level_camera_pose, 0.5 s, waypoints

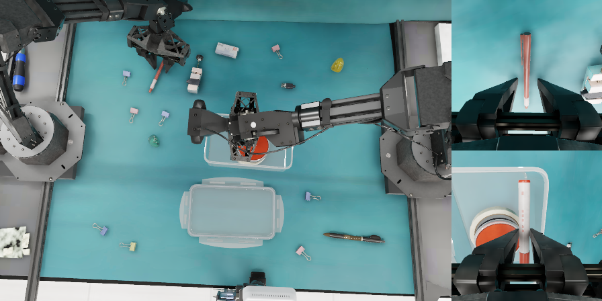R 35 903 282, -3 96 29, 8 -28 96, 14. L -175 954 467, -8 98 -19, 93 1 -36, 29. Camera 969, 0 97 24, 100 0 0
R509726321497596529508472596014 L456738367492598481593501464029

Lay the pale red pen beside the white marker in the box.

R510732320500596528508472596000 L456739366491598480593501464026
